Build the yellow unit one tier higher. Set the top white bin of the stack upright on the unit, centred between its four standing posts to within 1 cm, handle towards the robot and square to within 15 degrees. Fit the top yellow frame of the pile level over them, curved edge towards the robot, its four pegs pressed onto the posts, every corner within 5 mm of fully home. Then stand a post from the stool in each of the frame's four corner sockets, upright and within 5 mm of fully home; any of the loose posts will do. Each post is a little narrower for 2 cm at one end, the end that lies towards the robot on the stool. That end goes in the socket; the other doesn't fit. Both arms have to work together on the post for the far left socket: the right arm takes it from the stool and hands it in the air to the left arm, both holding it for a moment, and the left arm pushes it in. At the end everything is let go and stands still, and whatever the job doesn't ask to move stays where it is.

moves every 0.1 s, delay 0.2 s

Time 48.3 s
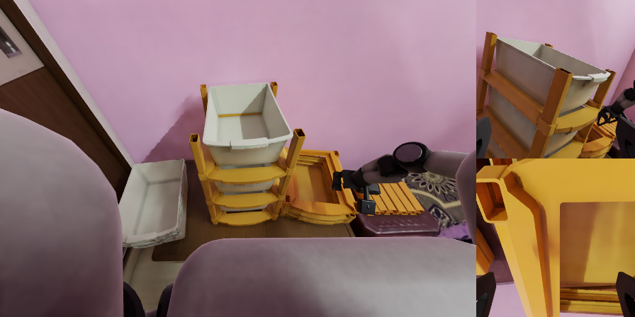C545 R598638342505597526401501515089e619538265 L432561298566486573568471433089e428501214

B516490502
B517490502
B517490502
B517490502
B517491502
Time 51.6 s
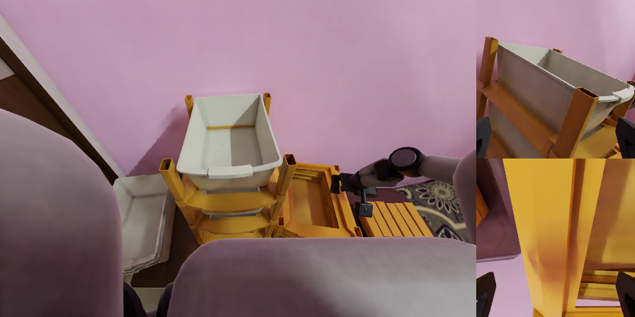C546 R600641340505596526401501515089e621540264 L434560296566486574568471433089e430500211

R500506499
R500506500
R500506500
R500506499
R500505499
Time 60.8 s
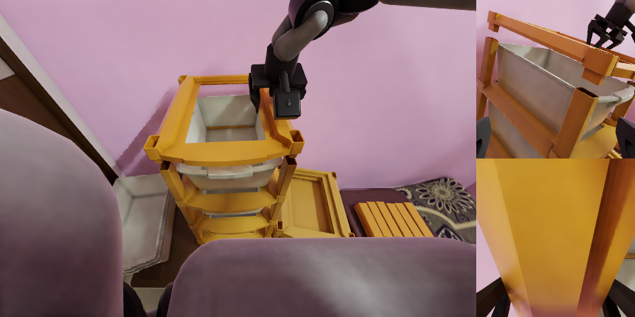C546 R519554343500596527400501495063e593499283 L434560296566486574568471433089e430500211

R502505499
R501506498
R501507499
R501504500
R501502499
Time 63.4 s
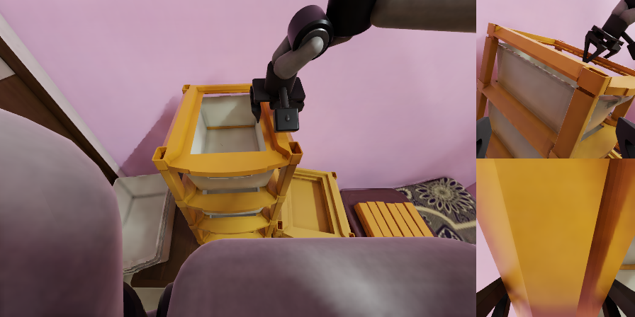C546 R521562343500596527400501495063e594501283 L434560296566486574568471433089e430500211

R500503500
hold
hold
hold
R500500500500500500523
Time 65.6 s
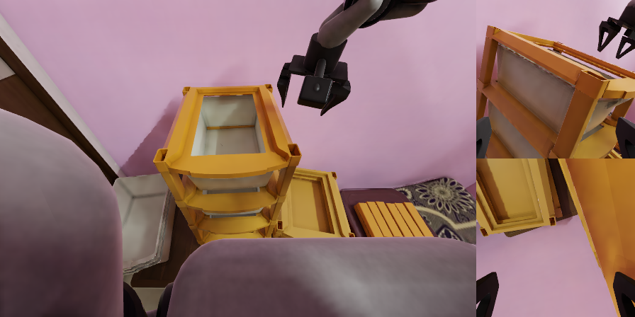C546 R540551339498599513408493539085e602495266 L434560296566486574568471433089e430500211

R532500491495519503500e504495475
R530498493495519504500
R532498495495520504500
R531501493495520504500
R530505492494520504500
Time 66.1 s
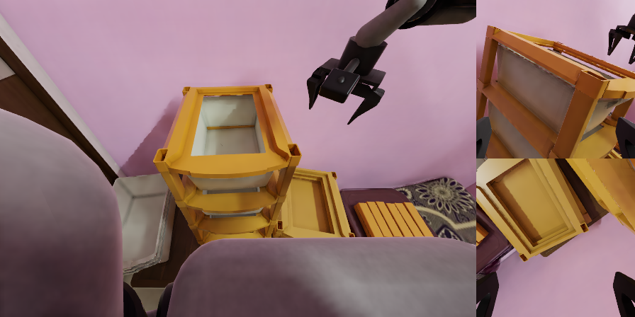C546 R555552335494600504426493567085e605495256 L434560296566486574568471433089e430500211

R529506492494519504500
R528506492494519504500
R527509491494519504500
R526510491494519504500
R527514491496520503460
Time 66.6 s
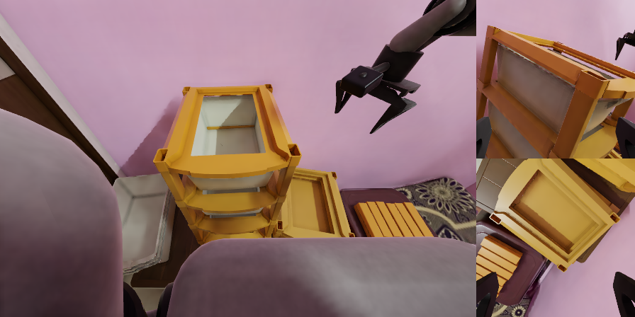C546 R568556331487599497453496588085e608496248 L434560296566486574568471433089e430500211

R529517490499521502460
R528521489500521501460
R525522488501520501460
R523523489502519501472
R522525489501519501488
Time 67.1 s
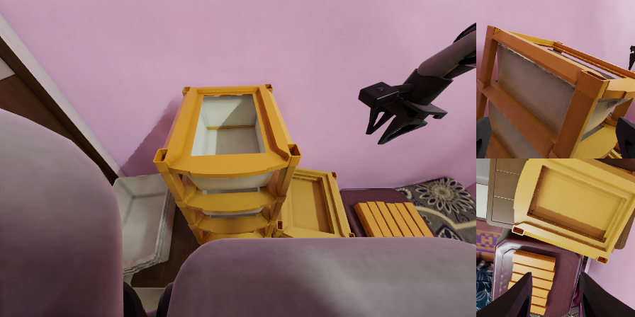C546 R581565327482598498484499599027e609498240 L434560296566486574568471433089e430500211

R513515493501512500500
R510517492500512501505
R513524491501515501505
R512521491500512501505
R512522490500513501505
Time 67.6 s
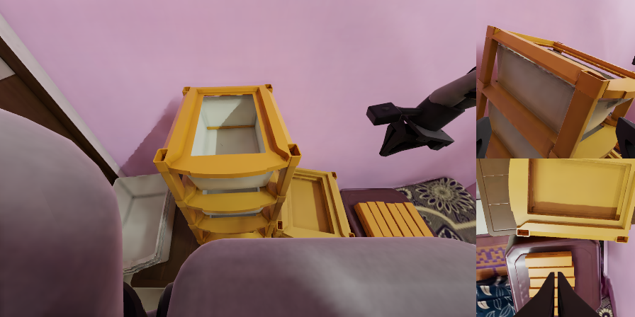C546 R589576323482598506511496599002e610500235 L434560296566486574568471433089e430500211

R513524492501516501500
R510521491500512501500
R511524489499512501500
R514525491501516501500
R512520492500513501500
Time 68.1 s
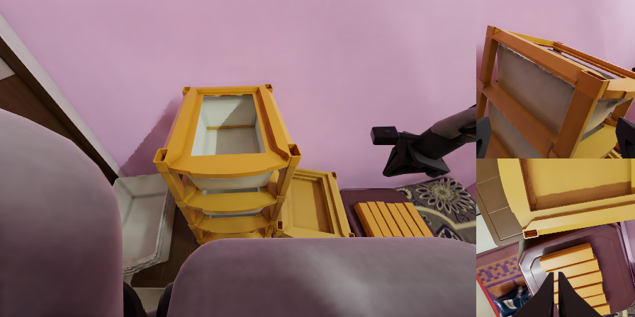C546 R596589319482598510536497593003e611502233 L434560296566486574568471433089e430500211

R513524488499513501500
R517526491501516500500
R516521492500513500500
R514524488499513501500
R516526490501516500500
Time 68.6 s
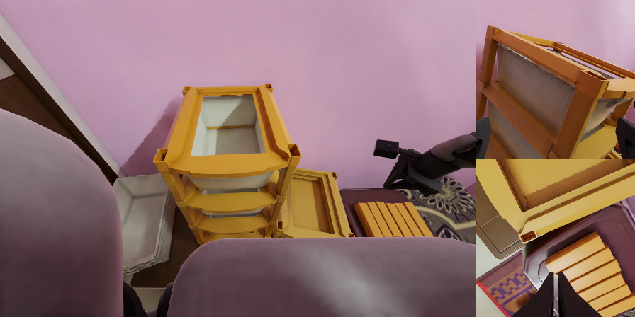C546 R602601314483598515557497582003e612503234 L434560296566486574568471433089e430500211

R514521491500513500500
R514523488499513501500
R517526491500516500500
R514522492500513500500
R510523491500512501500
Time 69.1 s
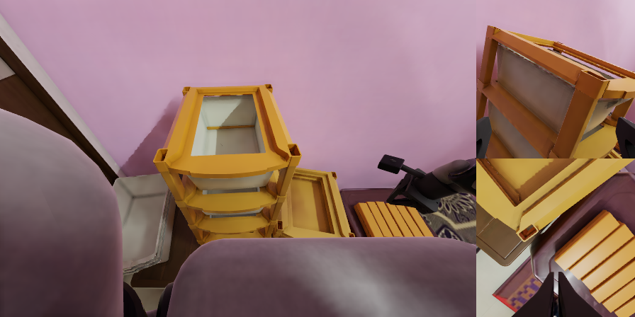C546 R610612311488597520577496564003e613505237 L434560296566486574568471433089e430500211

R514526492501515501500
R513522491499512500500
R512524490499512501500
R514527492501515501500
R513523491500512500500
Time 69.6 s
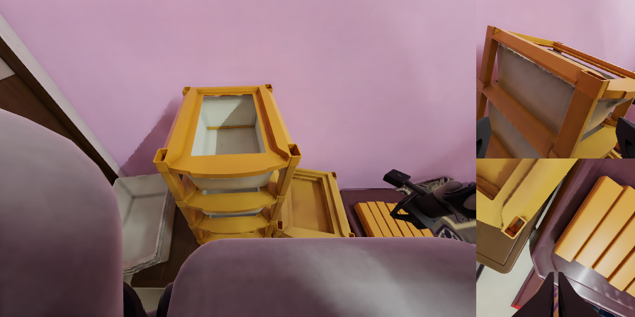C546 R615624307490597523589498546003e614509243 L434560296566486574568471433089e430500211

R511522491500512500500
R514526492501516501500
R513522491499512500500
R512521491500511500500
R512520496502512500500
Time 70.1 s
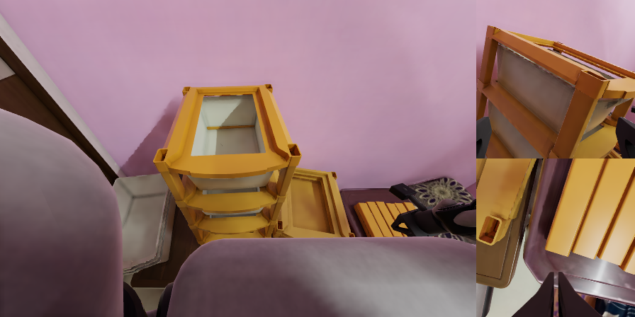C546 R622636302495597524597499525003e616514249 L434560296566486574568471433089e430500211

R513522492500512500500
R507513494499507500500
R506509499501506500500
R507508500501506500500
R508510497500506500500
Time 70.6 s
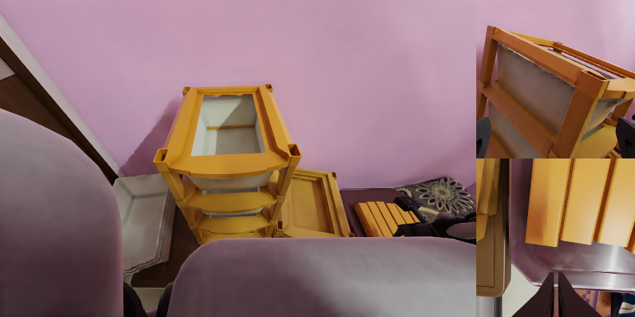C546 R626645299498597526600500507003e617519253 L434560296566486574568471433089e430500211

R506508498500505500500
R505506500501504500500
R504505500501504500500
R505504500501503499500
R505503501501503499500
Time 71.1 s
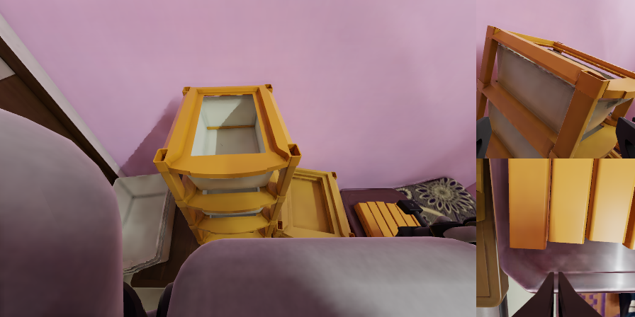C546 R629649297500597525600501498003e618522255 L434560296566486574568471433089e430500211

R504503501500503500500
R504504501500503500500
R503502501
hold
R502499502
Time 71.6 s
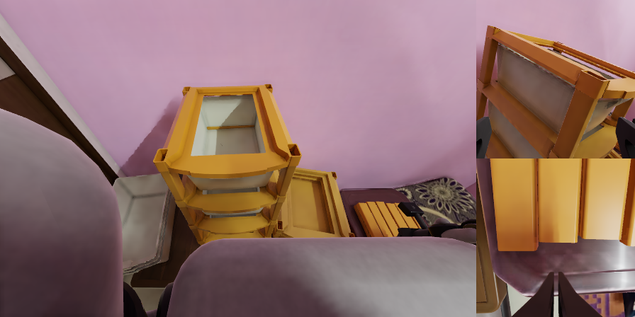C546 R630651297501597525600501494003e618524256 L434560296566486574568471433089e430500211

R502499502
R502498502
R501499501
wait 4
R501510500500501499500
R501522500501502499500
R497528502
R496527506499501501500
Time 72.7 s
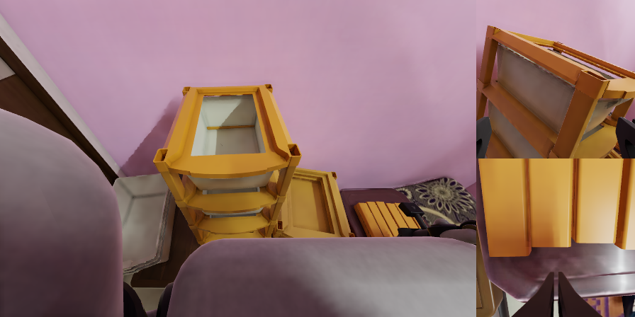C546 R632655298503596527600499492003e618527258 L434560296566486574568471433089e430500211

R498514515
R498504519
R499500518
R501499519
R499500521
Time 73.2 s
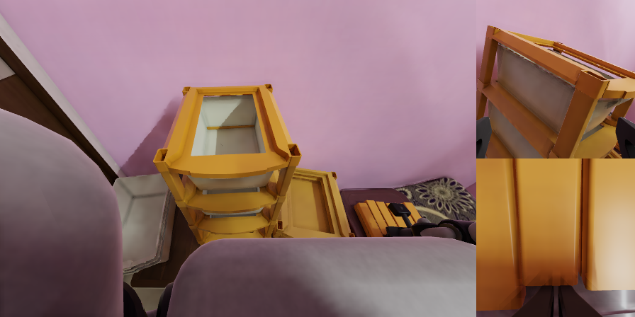C546 R632661304504596527600499491003e617534264 L434560296566486574568471433089e430500211

R498500521
R497500520
R498500519
R498500520
R498499521
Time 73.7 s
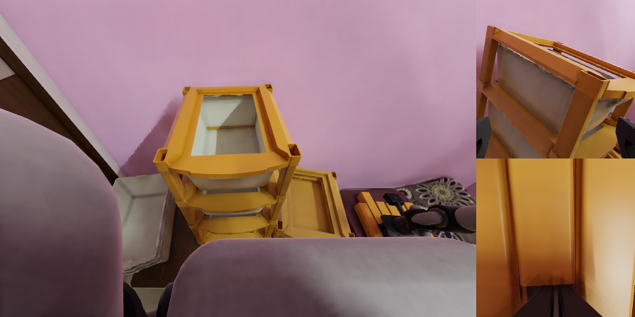C546 R633661313504596527600498491003e616536267 L434560296566486574568471433089e430500211

R497478509
R496457497
R503461510
R510478526502501498500
R500490534503500500500
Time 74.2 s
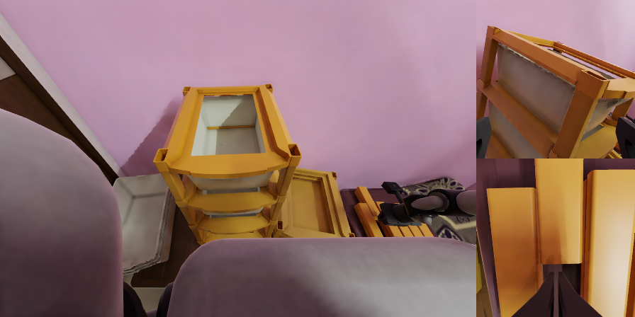C546 R633650319503596527600499491003e616532268 L434560296566486574568471433089e430500211

R495495535503499501540
R500496535502499501540
R501497532502499501536
R497500520501498501516
R496501515500498501506
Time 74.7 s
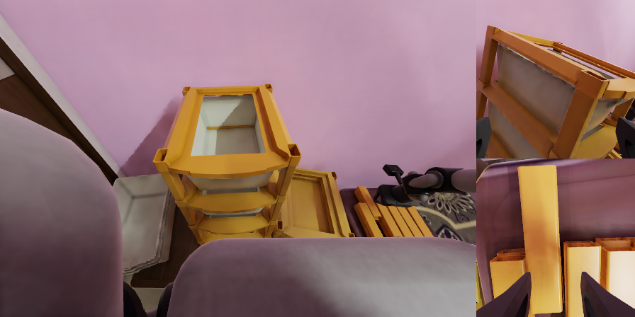C546 R635646337504594532599499489046e614533272 L434560296566486574568471433089e430500211

R499501514
R499499516501499500500
R497500513
R497501509
R499500507
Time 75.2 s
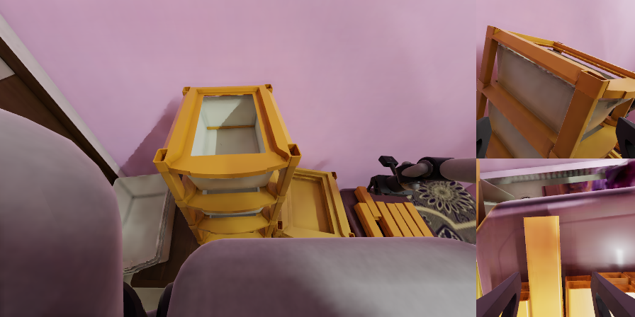C546 R635646345504594534600499490052e612535277 L434560296566486574568471433089e430500211

R498501506
R498501505
R497501504
R497501504500499501500
R498501504
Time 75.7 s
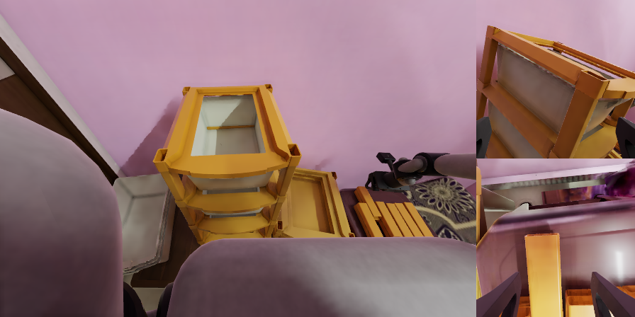C546 R636646349504594534600499490052e611537279 L434560296566486574568471433089e430500211

R498501502
R498501500
R498501499
R498501499
R498501499
